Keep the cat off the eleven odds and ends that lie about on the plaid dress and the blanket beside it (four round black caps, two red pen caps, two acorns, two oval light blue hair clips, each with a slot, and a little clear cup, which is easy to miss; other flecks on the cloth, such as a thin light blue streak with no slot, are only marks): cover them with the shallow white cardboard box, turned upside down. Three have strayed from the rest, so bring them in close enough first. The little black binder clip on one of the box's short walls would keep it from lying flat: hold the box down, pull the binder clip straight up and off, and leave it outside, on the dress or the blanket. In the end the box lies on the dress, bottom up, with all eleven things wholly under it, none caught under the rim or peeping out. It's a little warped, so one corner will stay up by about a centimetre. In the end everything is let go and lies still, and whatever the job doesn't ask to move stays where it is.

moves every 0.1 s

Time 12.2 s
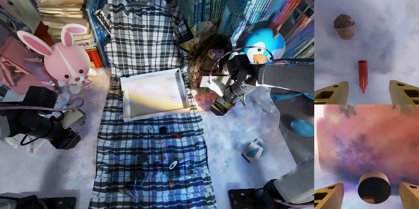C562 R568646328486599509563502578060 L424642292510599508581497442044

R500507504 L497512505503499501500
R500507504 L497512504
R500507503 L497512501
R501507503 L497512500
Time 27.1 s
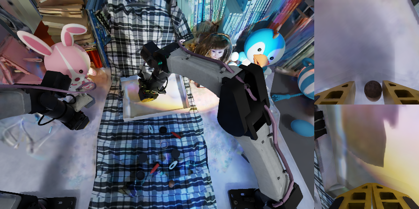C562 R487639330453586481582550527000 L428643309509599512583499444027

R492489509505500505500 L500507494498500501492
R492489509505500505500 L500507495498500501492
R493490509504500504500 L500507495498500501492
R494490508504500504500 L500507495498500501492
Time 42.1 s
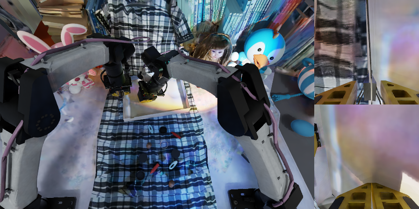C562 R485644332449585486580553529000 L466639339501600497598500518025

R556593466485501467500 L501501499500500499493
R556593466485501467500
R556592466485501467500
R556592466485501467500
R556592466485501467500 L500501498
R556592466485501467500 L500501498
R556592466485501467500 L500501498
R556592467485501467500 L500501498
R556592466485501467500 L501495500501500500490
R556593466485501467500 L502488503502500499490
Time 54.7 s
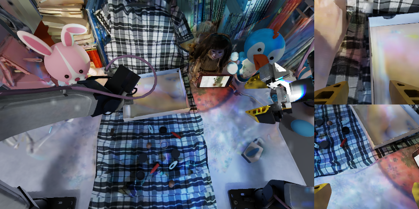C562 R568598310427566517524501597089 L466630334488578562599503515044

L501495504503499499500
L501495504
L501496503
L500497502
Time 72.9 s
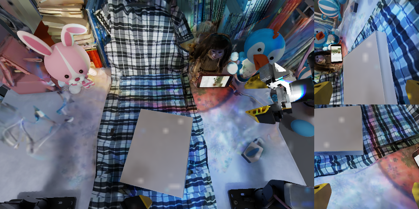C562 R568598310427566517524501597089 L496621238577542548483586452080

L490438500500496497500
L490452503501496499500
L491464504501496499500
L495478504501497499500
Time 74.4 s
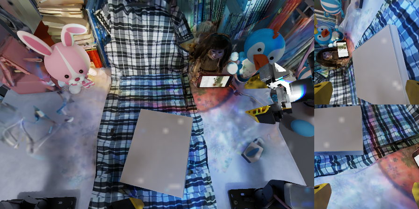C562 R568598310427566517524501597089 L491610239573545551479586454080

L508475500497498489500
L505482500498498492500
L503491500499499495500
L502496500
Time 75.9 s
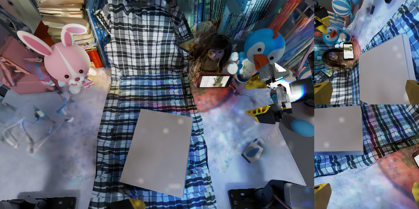C562 R568598310427566517524501597089 L493605238576540551487586452080

hold
hold
hold
hold
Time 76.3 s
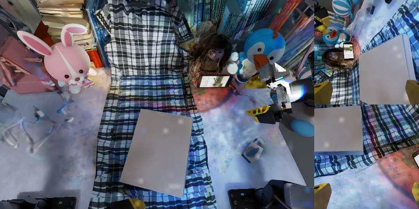C562 R568598310427566517524501597089 L493605238577540551487587452080

hold
hold
hold
hold
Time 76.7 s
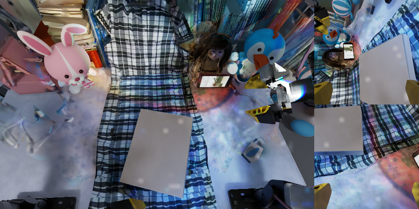C562 R568598310427566517524501597089 L493605238577540551487587452080

hold
hold
hold
hold
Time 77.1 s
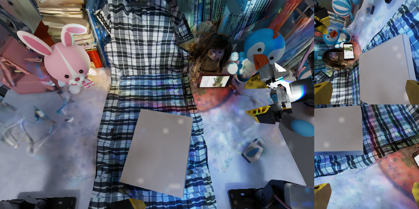C562 R568598310427566517524501597089 L493605238576540551487587452080

done
